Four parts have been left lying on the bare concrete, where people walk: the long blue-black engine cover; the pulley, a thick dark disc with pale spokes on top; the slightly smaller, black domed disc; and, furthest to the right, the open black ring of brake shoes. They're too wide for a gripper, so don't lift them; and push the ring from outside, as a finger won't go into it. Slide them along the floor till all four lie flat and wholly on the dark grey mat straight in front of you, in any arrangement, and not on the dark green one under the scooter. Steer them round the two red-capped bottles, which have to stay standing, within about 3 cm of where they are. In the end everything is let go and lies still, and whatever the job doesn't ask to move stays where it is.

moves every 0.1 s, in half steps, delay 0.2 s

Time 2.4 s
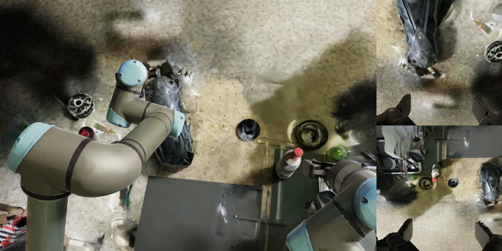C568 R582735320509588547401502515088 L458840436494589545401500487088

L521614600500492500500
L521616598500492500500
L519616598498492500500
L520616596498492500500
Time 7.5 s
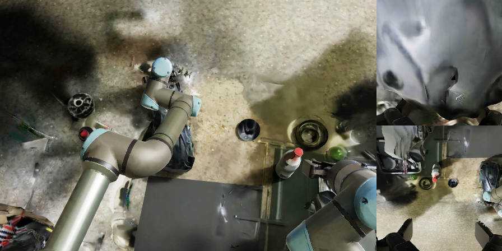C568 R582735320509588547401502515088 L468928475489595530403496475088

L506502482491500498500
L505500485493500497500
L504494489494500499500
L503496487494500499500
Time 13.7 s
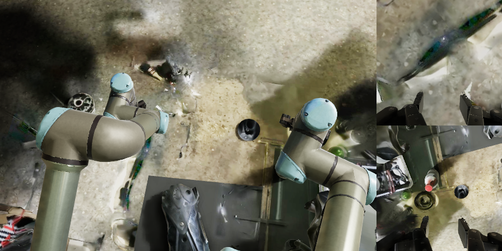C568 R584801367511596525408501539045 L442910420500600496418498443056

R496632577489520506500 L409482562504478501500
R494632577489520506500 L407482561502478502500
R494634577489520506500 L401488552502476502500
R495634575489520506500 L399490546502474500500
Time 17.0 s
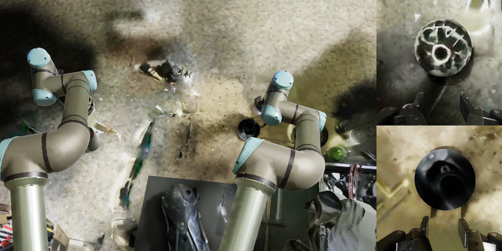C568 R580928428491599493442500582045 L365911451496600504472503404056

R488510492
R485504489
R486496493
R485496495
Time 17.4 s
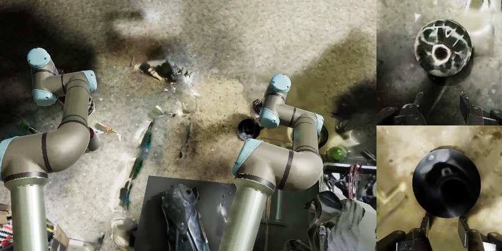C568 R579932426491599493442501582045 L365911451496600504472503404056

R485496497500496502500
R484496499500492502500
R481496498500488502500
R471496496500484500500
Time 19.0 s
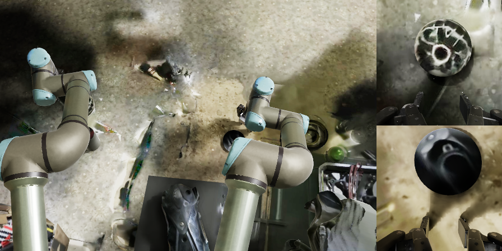C568 R565931423492599491422500562045 L365911451496600504472503404056

hold
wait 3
R498498498500494500500
R493496497502490498500
R481496496504480497500
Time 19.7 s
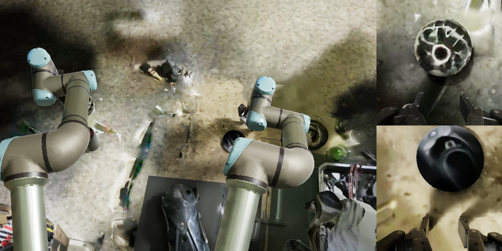C568 R566932423492599491422500562045 L365911451496600504472503404056

R468494494504474497500
R461494492504474497500
R463494489504478497500
R469496490504484497500
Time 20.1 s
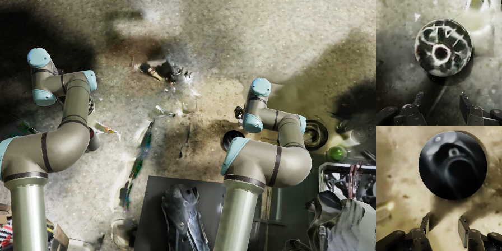C568 R563932422495599491415500552045 L365911451496600504472503404056

R474496491502486498500
R479496490502492498500
R483494489502494498500
R488494490502494500500
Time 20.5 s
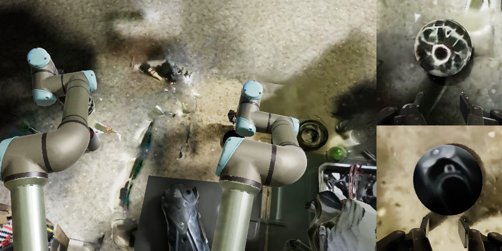C568 R557932419497600492410501543045 L365911451496600504472503404056

R490494490
R490496492500492500500
R486496493500488500500
R484496491500484500500
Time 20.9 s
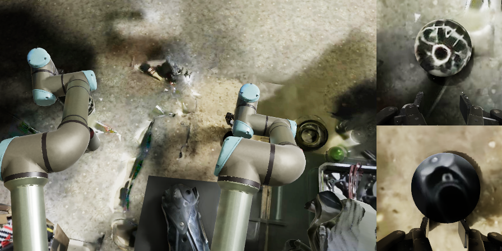C568 R555931417498600493408501540045 L365911451496600504472503404056

R483494487502482500500
R480494484502480498500
R477494480502476498500
R474494473502474500500
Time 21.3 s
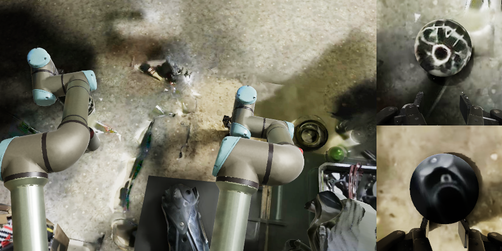C568 R553931414498600492405501531045 L365911451496600504472503404056

R475494467502472500500
R474494456504474499500
R476496452504474499500
R477496441506478501500
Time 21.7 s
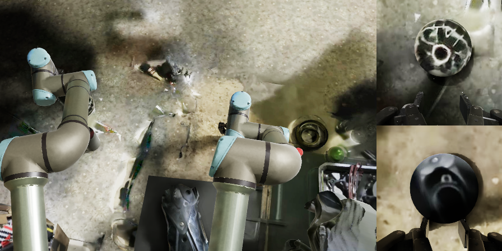C568 R548931409500600493401501515045 L365911451496600504472503404056

R480496437506482501500
R487496427506488501500
R491496426504490501500
R494496424504494501500
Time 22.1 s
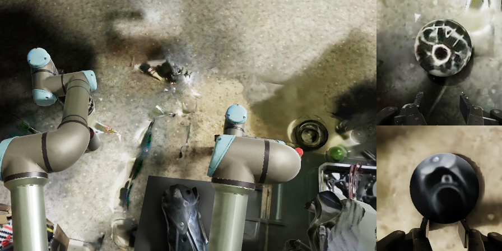C568 R545931397501600497400501502045 L365911451496600504472503404056

R498496425
R500496424502498502500
R502496424
R504496422
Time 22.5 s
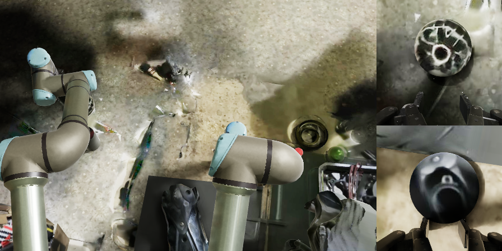C568 R544931383500600499400500498045 L365911451496600504472503404056

R504496423
R504498423
R502498424502502500500
R502498422
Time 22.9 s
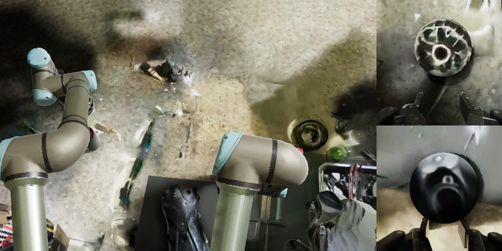C568 R544931368500600499400500497045 L365911451496600504472503404056

R502496422
R502496424
R502498424
R502498422
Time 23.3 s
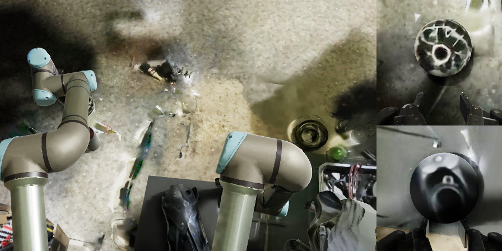C568 R544931353500600500400500498045 L365911451496600504472503404056

R501502418
R501500418
R501502420500498500500
R501500418
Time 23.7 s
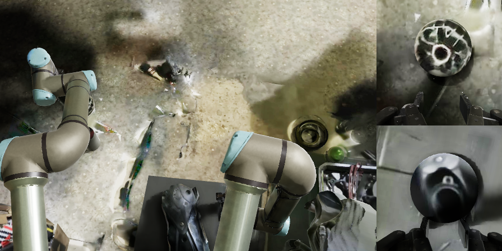C568 R545930339500600500400500498045 L365911451496600504472503404056

R501502418
R503502418
R503502418498498500500
R503500418
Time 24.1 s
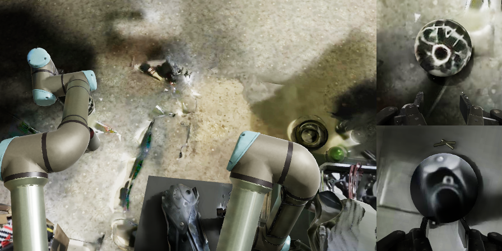C568 R545930325500600500400500497045 L365911451496600504472503404056

R501500418
R501500420496500499500
R502500422494498499500
R502500434492498500500
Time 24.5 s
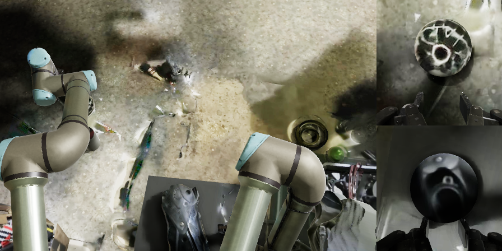C568 R546930310500600500400500496045 L365911451496600504472503404056

R503500444492498500500
R500500463494500499500
R501500475
R499498496
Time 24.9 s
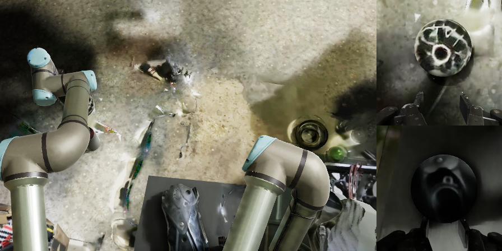C568 R546930298500600495400500495045 L365911451496600504472503404056

R500498510
R499498513
R502500510
hold
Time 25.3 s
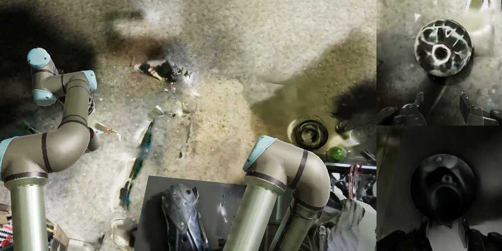C568 R546930297500600494400500496045 L365911451496600504472503404056

hold
hold
R501492504498500500517
R499484506498500500517
R500460510500500500516
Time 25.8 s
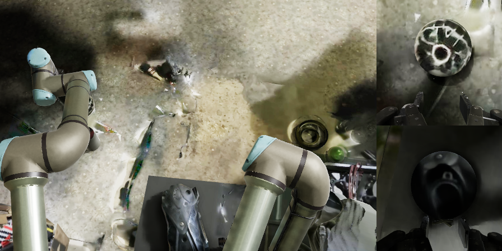C568 R546930298500600494400500496045 L365911451496600504472503404056

R498444511
R502418518500502498500
R501406526499506494500
R509390551500514490500
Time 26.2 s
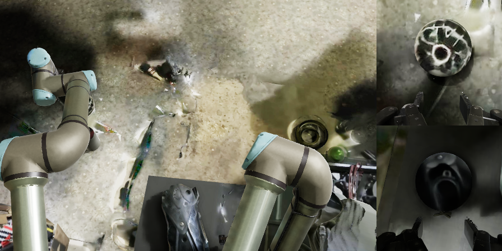C568 R546923300500600494400500496062 L365911451496600504472503404056

R513388569501520485500
R523390587499528486500
R530396592499530488500
R541402598501534494500
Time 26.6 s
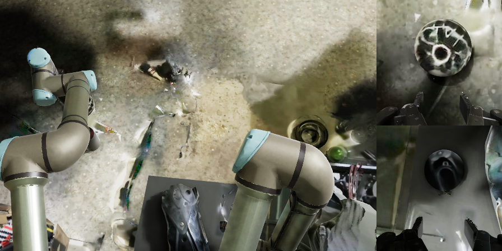C568 R548903309506600493400506505062 L365911451496600504472503404056

R547406596501534496500
R559412596502538500500
R565416595503540504500
R575422593506544507500
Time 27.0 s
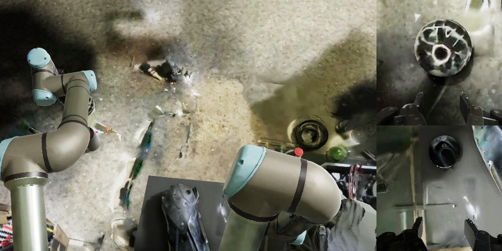C568 R555886326509599491404511526062 L365911451496600504472503404056

R578426590508544507500
R588432588508546507500
R593436585507546505500
R601442583505550505500
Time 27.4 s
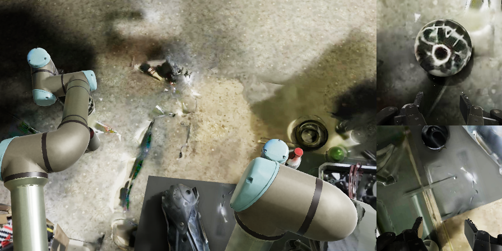C568 R569872343503600492414506551062 L365911451496600504472503404056

R603446580505550503500
R611458579502554502500
R612468574502556500500
R617490571500560500500
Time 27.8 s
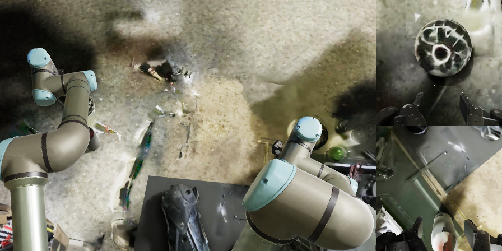C568 R587861358498600496435502576062 L365911451496600504472503404056

R617502571500560498500
R616532567498562498500
R611550562498562498500
R601578554496562499500
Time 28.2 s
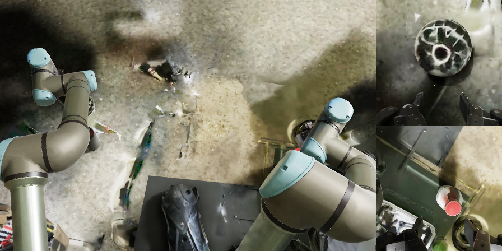C568 R609859372498600497467502594062 L365911451496600504472503404056

R592590550496562499500
R583604546496562499500
R579610543496562499500
R568616543496562501500
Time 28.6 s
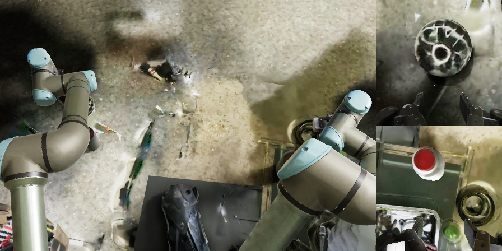C568 R627873382497600496506504600062 L365911451496600504472503404056

R562618544496562501500
R553610540498556500500
R546602535498550498500
R535582529498538500500
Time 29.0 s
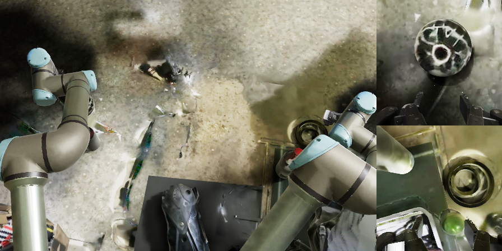C568 R640893390496600495544506590062 L365911451496600504472503404056

R528568525498530500500
R518544517500518500500
R512530510500512500500
R505514505
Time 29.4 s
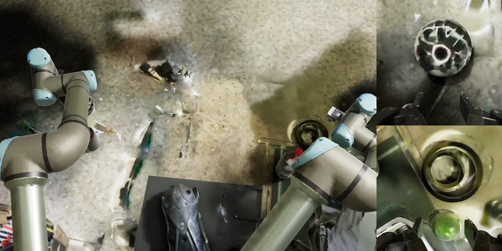C568 R647908396495600495564507577062 L365911451496600504472503404056

R500508502
hold
hold
hold
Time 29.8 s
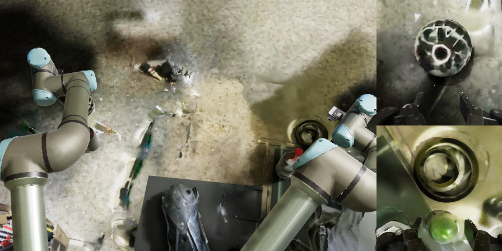C568 R648910397495600495567507574062 L365911451496600504472503404056

hold
R498508500
R498514500
R497530505
R495542507502500502500
R495560507
R497568505
